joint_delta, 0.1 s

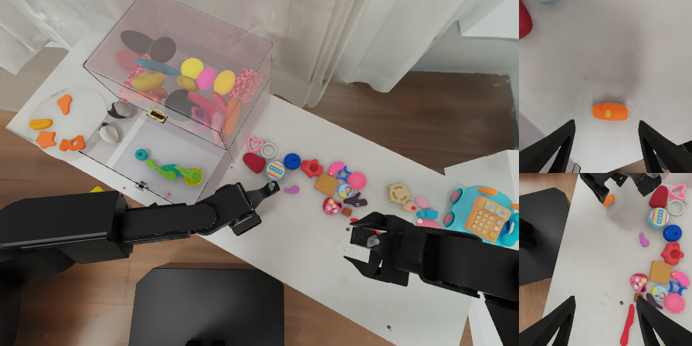R joints -45 82 50 -95 -74 64 49, 327 -373 205, 12 48 -87, 97 -25 0, 60. L joints 64 6 -95 73 70 22 -77, 397 -145 45, 3 -5 -100, -86 -51 0, 63. Camera 339 -188 686, 24 0 -97, 2 -100 1

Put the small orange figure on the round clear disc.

R500500500500500500500501 L496500499501499507504501
